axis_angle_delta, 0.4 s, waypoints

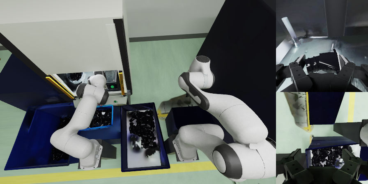R 324 -387 295, -4 0 -100, -100 2 4, 85. L 865 393 73, 82 25 -51, 21 -97 -14, 69. Camera -121 -18 1128, 49 -1 -87, -7 -100 -2

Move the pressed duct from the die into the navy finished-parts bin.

right gripper: 8.5
left position: -14.8 -6.0 -0.5; rotation: -0.57 0.52 0.64 10.6; gripper: 2.9
